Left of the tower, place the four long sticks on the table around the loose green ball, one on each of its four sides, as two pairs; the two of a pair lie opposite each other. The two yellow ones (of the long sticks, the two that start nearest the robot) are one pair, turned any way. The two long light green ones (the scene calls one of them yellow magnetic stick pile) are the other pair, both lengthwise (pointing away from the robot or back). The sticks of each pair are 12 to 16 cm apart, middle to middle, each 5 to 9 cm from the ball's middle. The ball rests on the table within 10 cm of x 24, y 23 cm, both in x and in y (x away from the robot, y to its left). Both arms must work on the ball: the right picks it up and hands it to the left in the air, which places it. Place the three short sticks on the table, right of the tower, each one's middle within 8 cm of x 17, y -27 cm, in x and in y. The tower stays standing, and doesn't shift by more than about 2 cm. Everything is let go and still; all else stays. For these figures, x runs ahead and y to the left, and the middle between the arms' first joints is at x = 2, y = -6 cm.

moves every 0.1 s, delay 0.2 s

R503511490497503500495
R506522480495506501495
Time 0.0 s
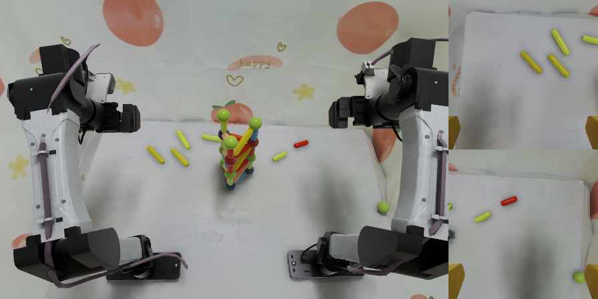C558 R579634352500588548600500500094 L432635352501589546600498501094

R511528476498510500490
R518525478503514499490
R520523480505515498490
R520526481505516498490
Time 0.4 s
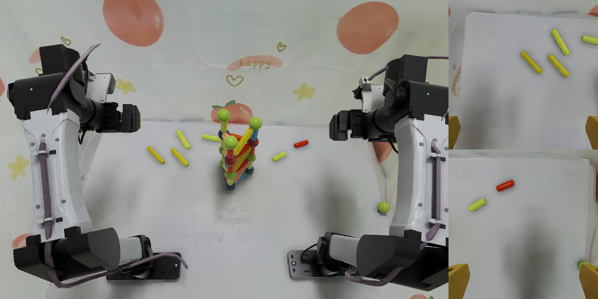C558 R581643346501591542600501494083 L432635352501589546600498501094

R520528482504516498491
R521529481504516498500
R515518487504512499500
R515518487504512499500
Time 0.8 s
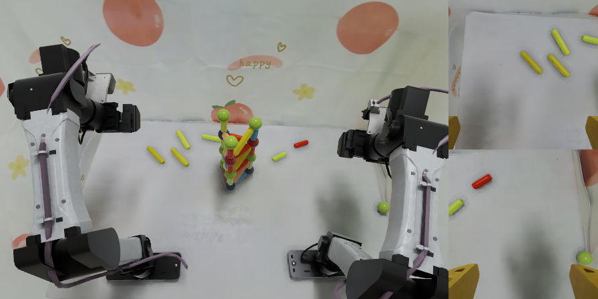C558 R587654340510589544598500479070 L432635352501589546600498501094

R517521487505513498500
R520528482504515498500
R514518487503511498500
R515518488503511498500
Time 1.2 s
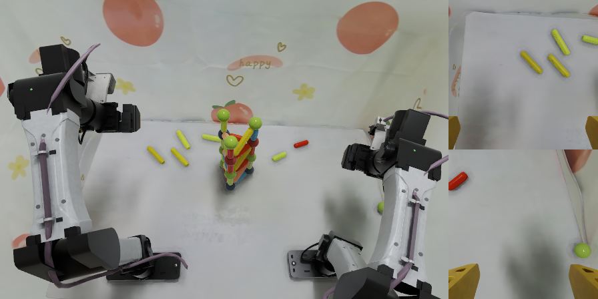C558 R593663335517588545594499466069 L432635352501589546600498501094

R518522488505513498500
R520529483504516498500
R514519487503511499500
R514518488503511499500
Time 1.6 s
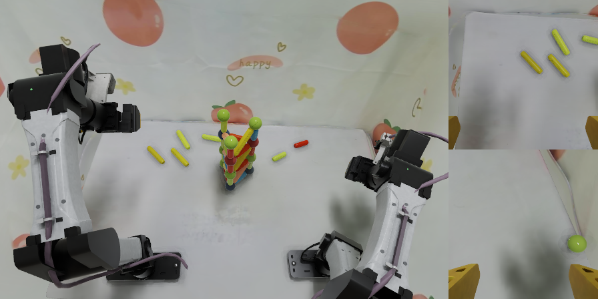C558 R598672331524586545589499454069 L432635352501589546600498501094

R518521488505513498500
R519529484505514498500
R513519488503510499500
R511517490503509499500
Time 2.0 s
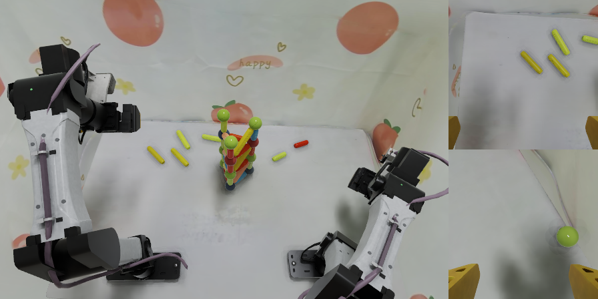C558 R603681326532585543582498442069 L432635352501589546600498501094

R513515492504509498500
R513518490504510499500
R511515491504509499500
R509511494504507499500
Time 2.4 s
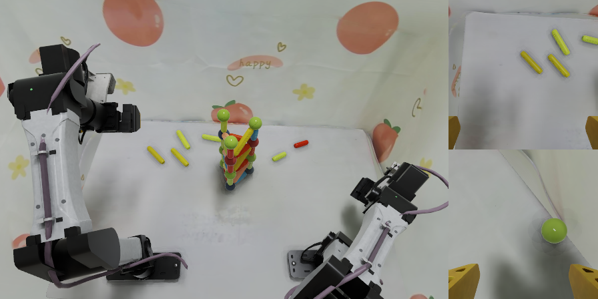C558 R608689322537584540575498434069 L432635352501589546600498501094

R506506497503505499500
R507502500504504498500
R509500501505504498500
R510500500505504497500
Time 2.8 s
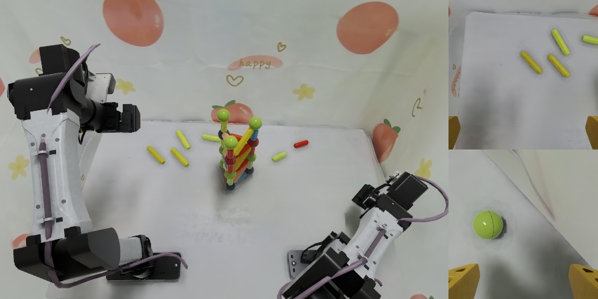C558 R610694319541583539570499429069 L432635352501589546600498501094

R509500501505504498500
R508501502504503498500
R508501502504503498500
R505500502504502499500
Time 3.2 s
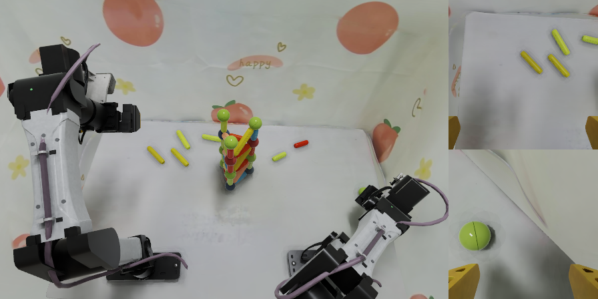C558 R613694319546580540567498426069 L432635352501589546600498501094

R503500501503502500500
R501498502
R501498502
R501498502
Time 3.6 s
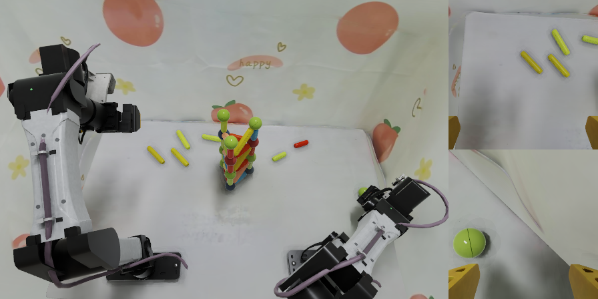C558 R615695319548578540566498425069 L432635352501589546600498501094

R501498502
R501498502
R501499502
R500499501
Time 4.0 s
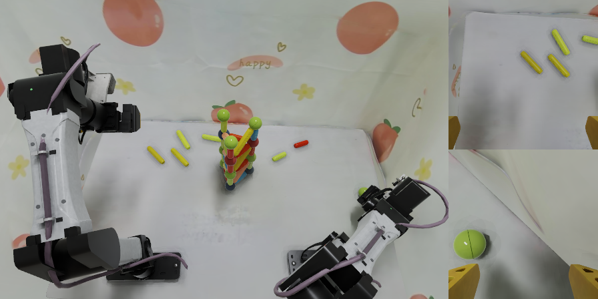C558 R615695319548578541565499424069 L432635352501589546600498501094

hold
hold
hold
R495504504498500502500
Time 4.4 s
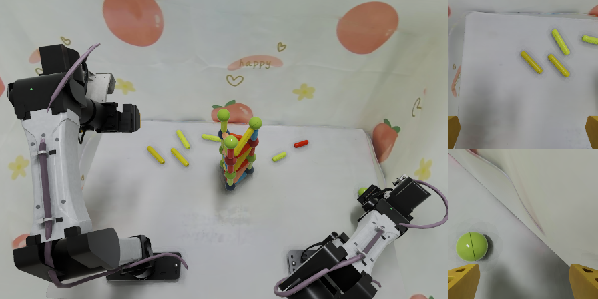C558 R615694319548577541565500424069 L432635352501589546600498501094

R490507509497500503500
R486510521496500502500
R486511529496501501500
R492508525496504499500
R498513518497506498500
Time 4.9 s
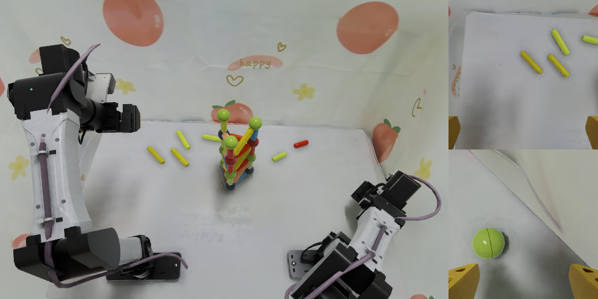C558 R611697325543580542568502427069 L432635352501589546600498501094

R503515517500506496500
R502518510500505497500
R499521499497504498500
R501513498498503498500
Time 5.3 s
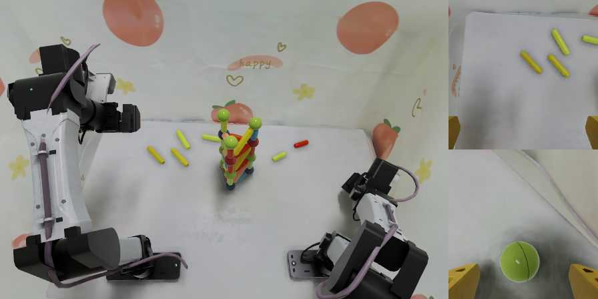C558 R609703333543581540567501426069 L432635352501589546600498501094

R503507501499501497500
R504500505502500496500
R505498506503500495500
R503498504501500496500
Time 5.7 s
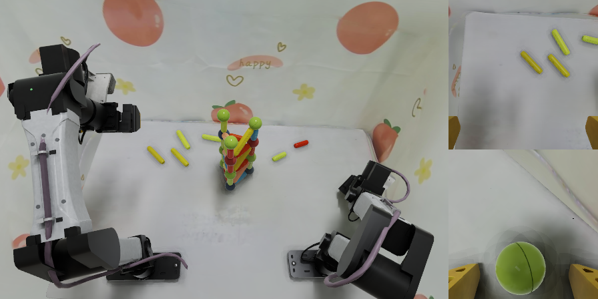C558 R609708333545580539565501424069 L432635352501589546600498501094

hold
R501500499498500498495
R501499500499500498495
R501499500499500498490
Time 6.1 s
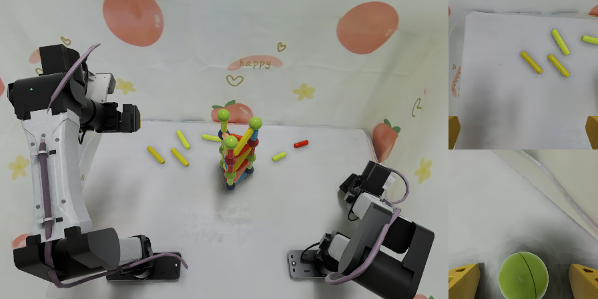C558 R610707334546578541565502424068 L432635352501589546600498501094

R500499500499500498490
R500500500499500499490
R500500500499500499490
R501500500500500499490
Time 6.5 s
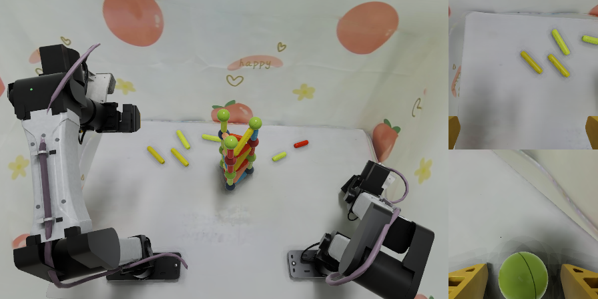C558 R610707334547578541565500424055 L432635352501589546600498501094

R500499500500500500490
R500500500500500500490
R500500500500500500490
R500500500500500500490
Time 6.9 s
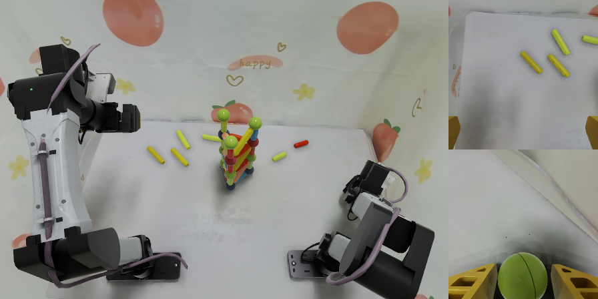C558 R610707334548578541565500424039 L432635352501589546600498501094

R500500500500500500490
R500500500500500500495
R500500500500500500495
R502488505503500498495
